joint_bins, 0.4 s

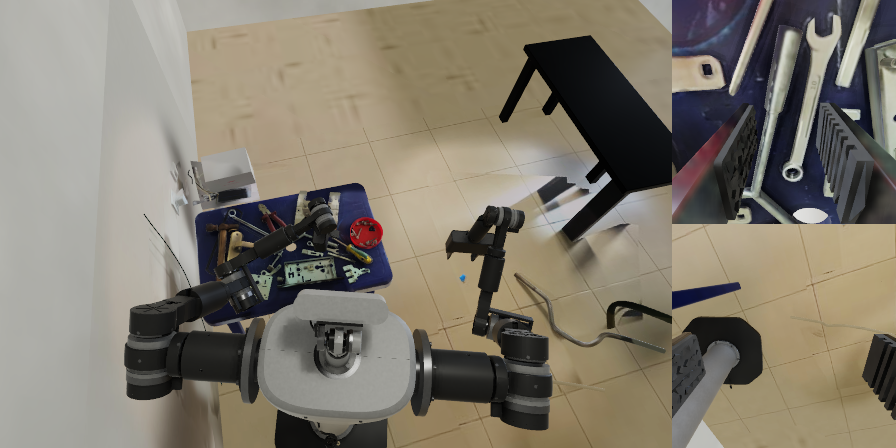R joints -69 76 100 -107 15 130 -5, 482 -416 81, -1 3 -100, 1 -100 -3, 80. L joints -122 -101 147 -83 -19 103 32, 524 72 50, 9 -7 -99, -99 7 -10, 31. Camera -171 3 1401, 49 2 -87, 7 -100 2

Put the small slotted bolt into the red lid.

128 128 128 128 128 128 128 255 133 140 122 107 119 158 133 99
